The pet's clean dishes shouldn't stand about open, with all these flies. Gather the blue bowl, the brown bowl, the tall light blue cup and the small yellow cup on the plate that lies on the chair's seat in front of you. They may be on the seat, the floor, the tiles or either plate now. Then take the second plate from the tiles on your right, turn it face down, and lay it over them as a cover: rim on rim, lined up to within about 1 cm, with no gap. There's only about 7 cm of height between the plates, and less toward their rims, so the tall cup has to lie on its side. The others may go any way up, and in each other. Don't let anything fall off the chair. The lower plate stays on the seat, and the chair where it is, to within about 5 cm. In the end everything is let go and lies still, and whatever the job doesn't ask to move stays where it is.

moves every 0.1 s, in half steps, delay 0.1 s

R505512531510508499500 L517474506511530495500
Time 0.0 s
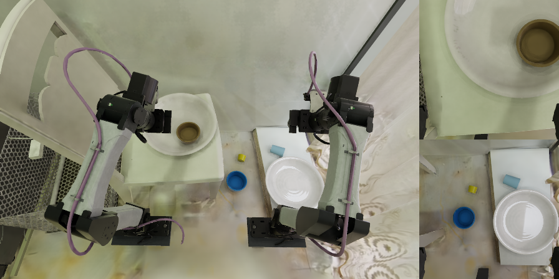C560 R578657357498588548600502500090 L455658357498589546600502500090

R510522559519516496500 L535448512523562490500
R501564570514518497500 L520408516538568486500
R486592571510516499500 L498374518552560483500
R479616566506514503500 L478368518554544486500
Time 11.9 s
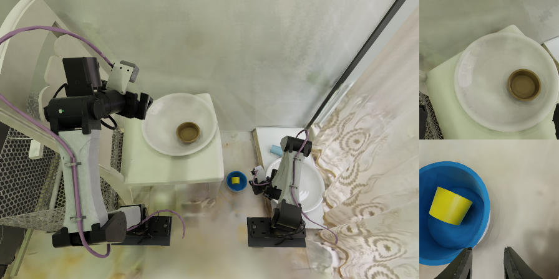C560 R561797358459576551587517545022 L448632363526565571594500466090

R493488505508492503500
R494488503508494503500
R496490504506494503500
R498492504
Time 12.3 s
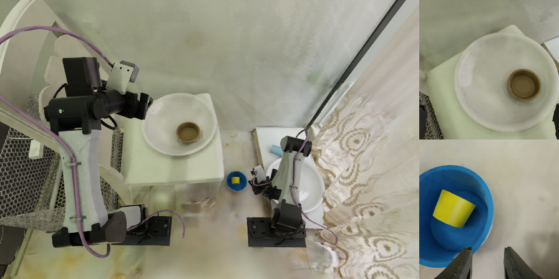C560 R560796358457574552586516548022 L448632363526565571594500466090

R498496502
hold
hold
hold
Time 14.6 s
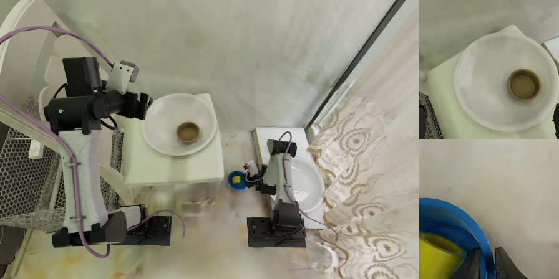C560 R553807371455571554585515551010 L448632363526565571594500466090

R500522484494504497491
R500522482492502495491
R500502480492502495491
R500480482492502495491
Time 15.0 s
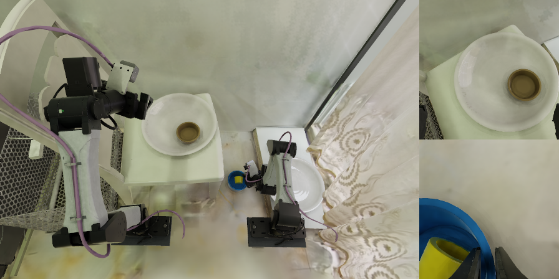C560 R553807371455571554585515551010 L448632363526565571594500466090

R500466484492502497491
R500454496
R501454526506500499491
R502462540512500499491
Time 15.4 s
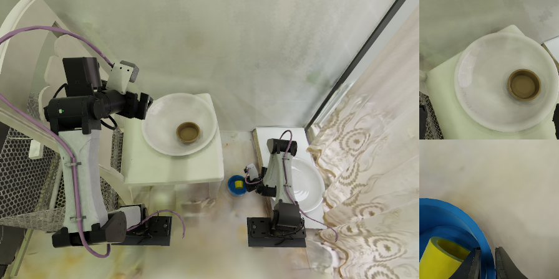C560 R553806364457576549586518548010 L448632363526565571594500466090

R500472536512500499491
R499478526510500501491
R497478526510500501491
R497478526510498501491
R497480526508498501491
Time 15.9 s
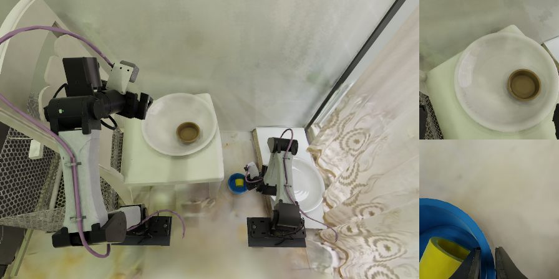C560 R553804366457575550586517548010 L448632363526565571594500466090

R498482522508500501491
R499488514506500501491
R498496504
hold
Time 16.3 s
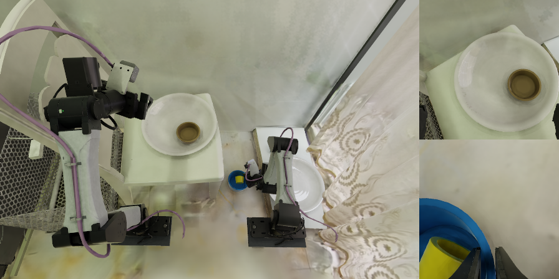C560 R553801369457573553586515549010 L448632363526565571594500466090

hold
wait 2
R501482492492502501491
R502462484486504503491
R501422486482504502491
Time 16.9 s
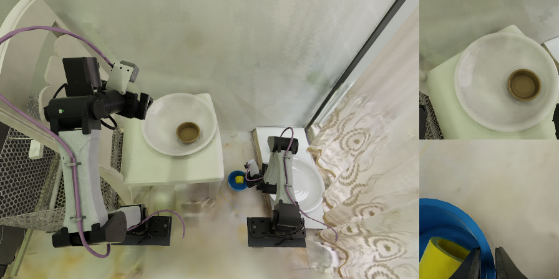C560 R553800368457574552586516548010 L448632363526565571594500466090

R504394496482506500491
R504376500480508500491
R504374498478508500491
R503378490476510499491
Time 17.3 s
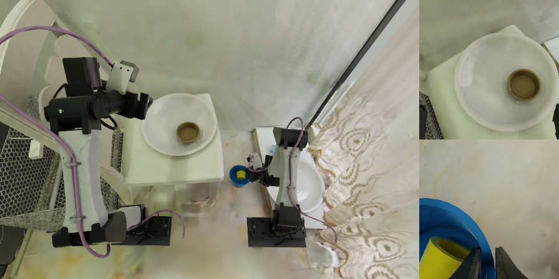C560 R553780369457576549587519546010 L448632363526565571594500466090

R504384482472510499491
R500384482472512497491
R499382486472512497491
R497380490476514495491
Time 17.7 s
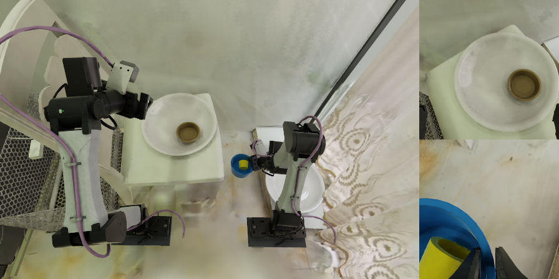C560 R552754373459577549588520542010 L448632363526565571594500466090

R499380492476516495491
R496378504479516494491
R494370517483518492491
R490366523487520493491
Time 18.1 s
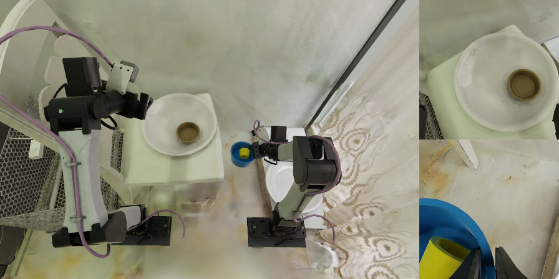C560 R550730377462578550591520538010 L448632363526565571594500466090

R488366523487524493491
R479366526491528493491
R472362535495530491491
R451364541501530492491
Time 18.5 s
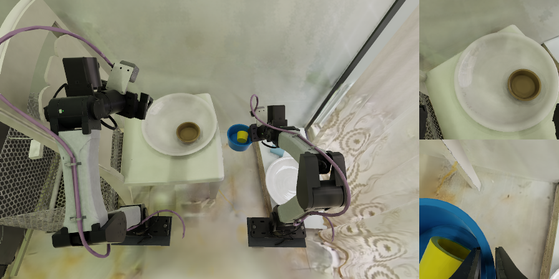C560 R544706384467578554593518531010 L448632363526565571594500466090

R439366548507530495491
R423394544506532497491
R417424542504534496491
R404474530499534494491
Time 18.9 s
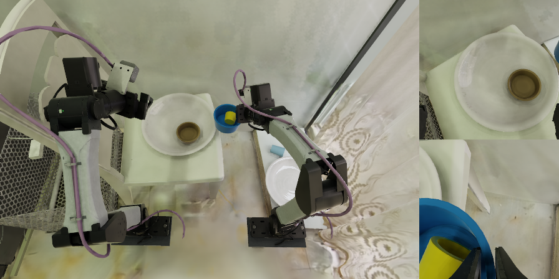C560 R529684391471573561595517525010 L448632363526565571594500466090

R395504521493534491491
R385514518493532489491
R381508522497532490491
R372494531505526492491
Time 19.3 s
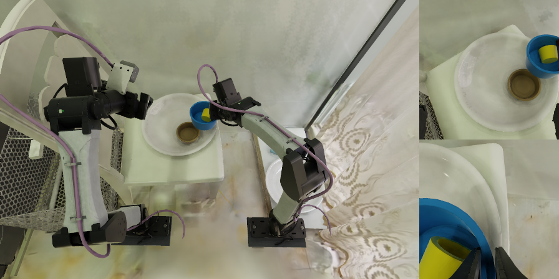C560 R505684392477577560597515518010 L448632363526565571594500466090

R367486536508522497491
R383494544510516499491
R398508550510514499491
R441522546507512495491
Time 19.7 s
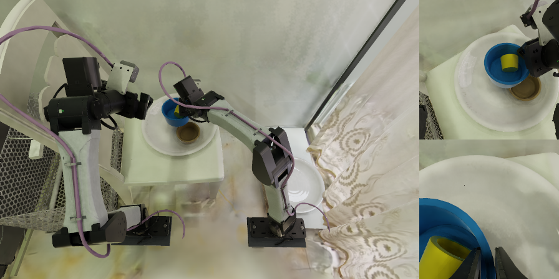C560 R479684395477576562597517516010 L448632363526565571594500466090

R465528543507512493491
R495518530505510492491
R505502525507510495491
R508490521509508495491
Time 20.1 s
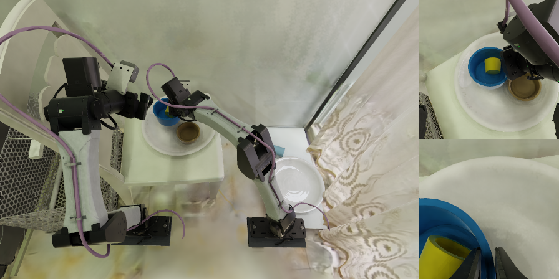C560 R472689399479576561598516514010 L448632363526565571594500466090

R508486521508508497491
R508488521509508495491
R508490521509508495491
R506494517506506497491
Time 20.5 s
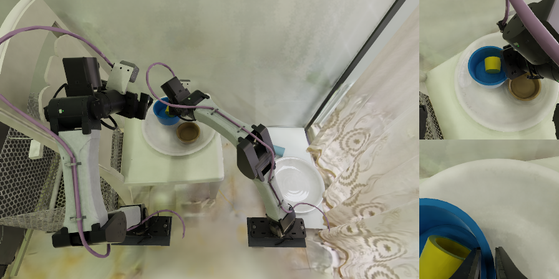C560 R472688400480575563598515513010 L448632363526565571594500466090

R507502511502504496491
R505506507
R504504504
hold
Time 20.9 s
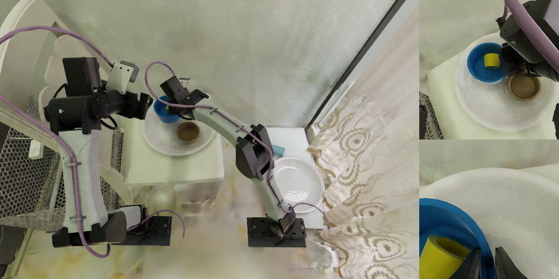C560 R472688401482574565598513511010 L448632363526565571594500466090

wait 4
R498516500
R496534500
R496548500
R498558500
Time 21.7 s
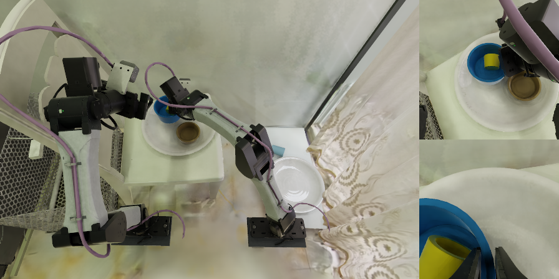C560 R472690401483574565598513511010 L448632363526565571594500466090

R498550500
R496542502
R496530502
R498520502
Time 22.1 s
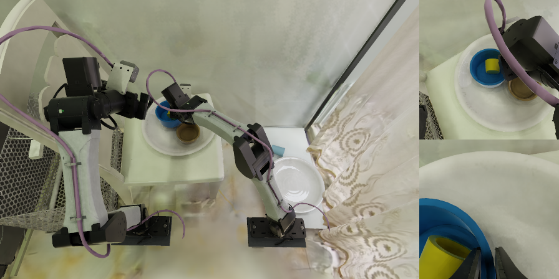C560 R473696401483575564599513511010 L448632363526565571594500466090

R498514502502500502514
R500516500502500500514
R500518498500500500512
R505520494
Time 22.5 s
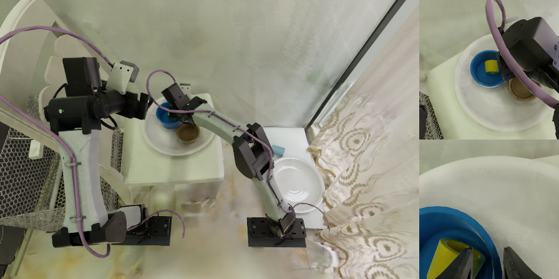C560 R472696402482573566598514511022 L448632363526565571594500466090

R507518495
R504510496
R502504498
hold
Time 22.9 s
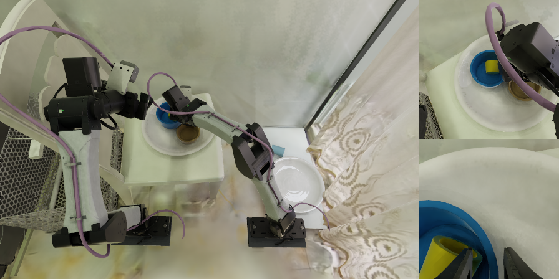C560 R472698402482574565598514511022 L448632363526565571594500466090

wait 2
R514486479494502495500
R526470463491504493500
R533444457492510497500
R532414461497514506500
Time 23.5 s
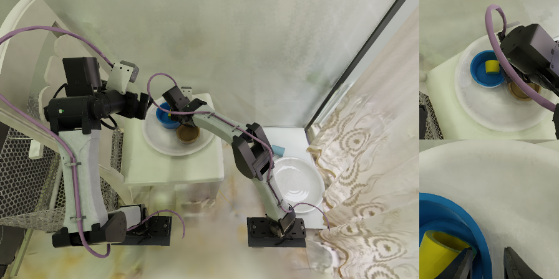C560 R474699400485576563599512509022 L448632363526565571594500466090

R551418477499526510505
R569440493497536512505
R608482509491550509509
R639514521485562506507
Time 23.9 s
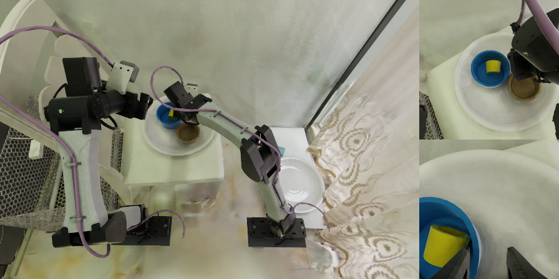C560 R480690397488577563599517498027 L448632363526565571594500466090

R664528523485570504510
R669522520489574507507
R658518511493572509510
R648514510499572510507
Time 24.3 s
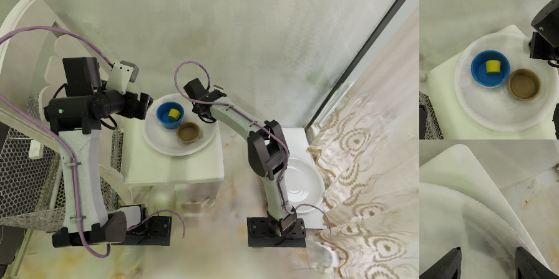C560 R504698402509582557591516463039 L448632363526565571594500466090

R643526513501572510509
R641542517503574510506
R637560520503572508508
R630578526503572508506
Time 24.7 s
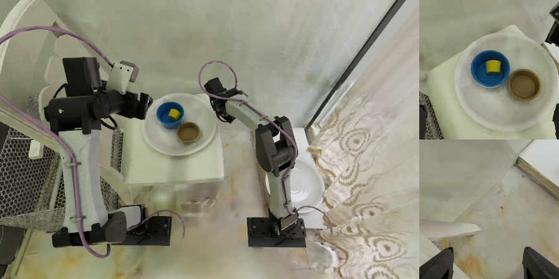C560 R527705405524583549571520432050 L448632363526565571594500466090

R624602527501568506508
R620624523498566504505
R617630514498564504507
R613626514500564502505
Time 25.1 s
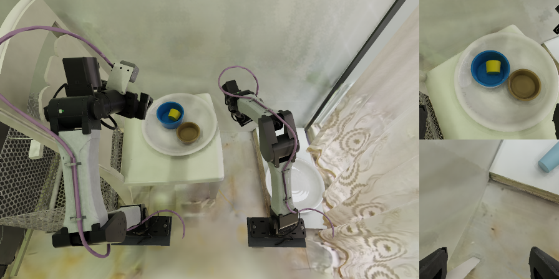C560 R547720410537585539542523412059 L448632363526565571594500466090

R607624511502562502506
R605622513502560502500
R601620513504558500506
R599618511504556500500
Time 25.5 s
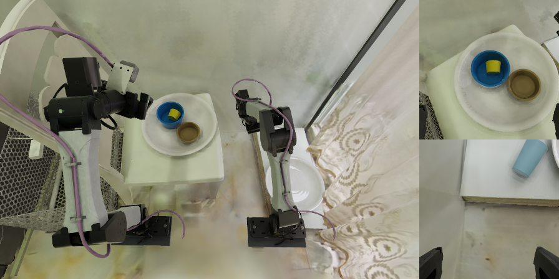C560 R564742412545586525511522403066 L448632363526565571594500466090

R594616508506552499505
R590614507506550499500
R583608497506544497500
R580604488504542496500
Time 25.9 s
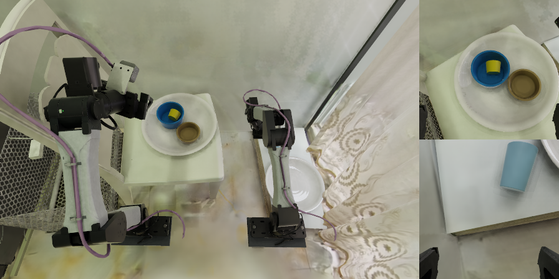C560 R579762414549586515485525404071 L448632363526565571594500466090

R571596471500536496505
R566592465496532496505
R554572462494524495500
R542556466492516495500
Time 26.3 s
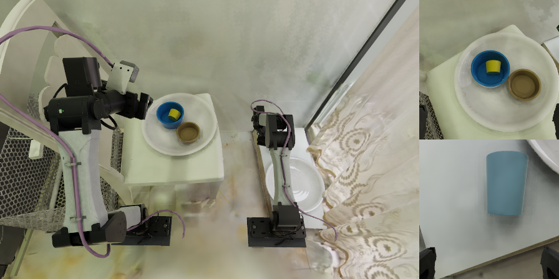C560 R590778410551586507467527409075 L448632363526565571594500466090

R527530477492510495500
R516514486494504495500
R509504489494502495500
R509504487492502497500
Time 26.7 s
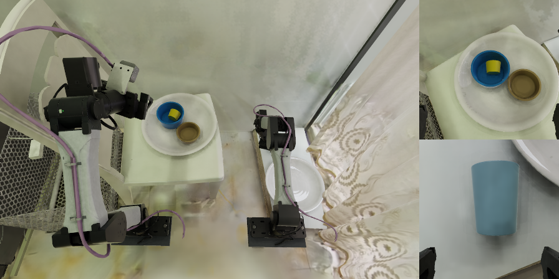C560 R593783409551586505463527411075 L448632363526565571594500466090

R508504485490502497500
R508504483490502497500
R508506481490500497500
R506508479490500497500
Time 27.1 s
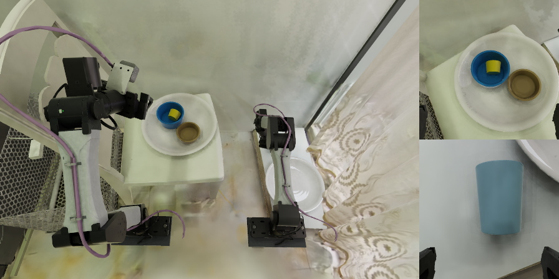C560 R593783409552585505463527411075 L448632363526565571594500466090

R506508485492500499500
R503506490
hold
R500496504
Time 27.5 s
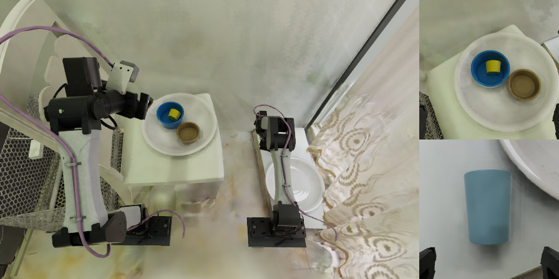C560 R594784406552585501462524410075 L448632363526565571594500466090

R499494508
R497496506
R497496506
R499496506
R499496506
R497496506
R499496506
R499496506
R500496504
R498496504
R498498504
R498498504
R500498502
R513518509504496500500
R527538515504492500500
R540558506502494500500
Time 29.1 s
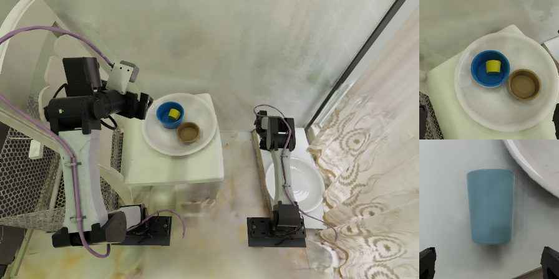C560 R595784408553585503463525410075 L448632363526565571594500466090

R547576489
R543582476494498501500
R533576477492498501500
R525562491496500502500
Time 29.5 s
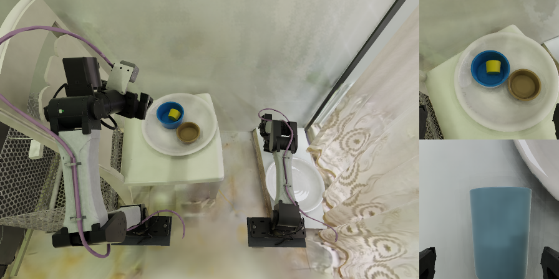C560 R602793408553585504464526410075 L448632363526565571594500466090

R521554496
R513540491
R508532485
R500524482496500502466
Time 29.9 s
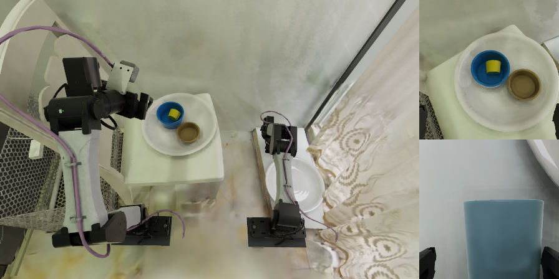C560 R605798409553585504464527411075 L448632363526565571594500466090

R498522484496500502466
R497522486496500502481
R498522484496500502491
R498520484496500502491
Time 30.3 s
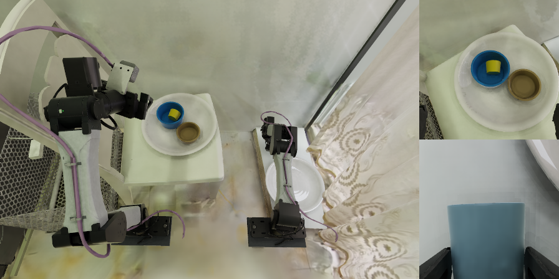C560 R606798409553585504464527411051 L448632363526565571594500466090

R498520484496500502491
R498500484
R498478484
R498464484
R497452486
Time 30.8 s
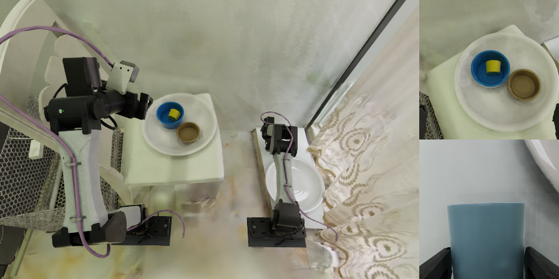C560 R606798408554584504464527411051 L448632363526565571594500466090

R498452498
R499452510
R500452518
R500452520
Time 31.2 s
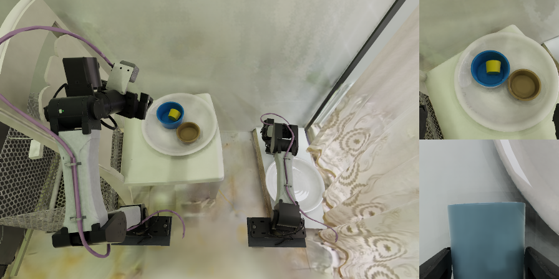C560 R605798404553585501464524410051 L448632363526565571594500466090

R500452520
R502452520
R501456524506500501490
R503462524506500501490
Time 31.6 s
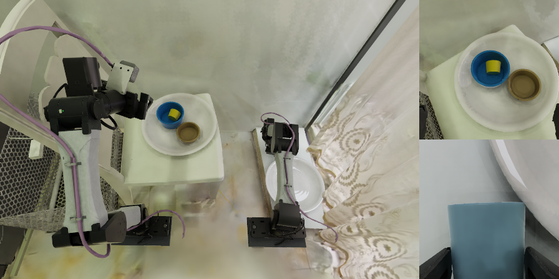C560 R605796404553585500464523409051 L448632363526565571594500466090

R502478516
R501494506
R500504498
R500506496
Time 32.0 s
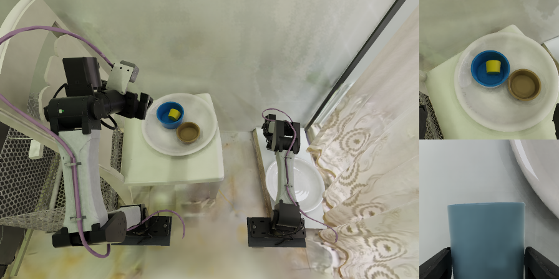C560 R605791407553585502464525410051 L448632363526565571594500466090

R500506498
R500506500
R500506498
R500504500
R500504500
R500504500
R500504500
hold
R500504500
R500504500
R500504500
hold
R500504500
R500504498
R500506496
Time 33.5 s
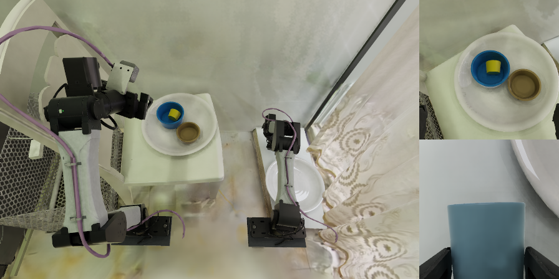C560 R605791407552585503464525410051 L448632363526565571594500466090

R500506496
R500506496
R489478507495478493490
R480450518491456489490
R457406511484440484490
R439352528486430482490
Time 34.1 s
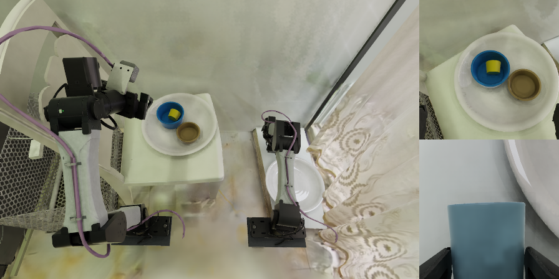C560 R604793403552585502473519405051 L448632363526565571594500466090

R423310546490422481490
R418302550492420481490
R418314534490420481490
R420330514484420480490
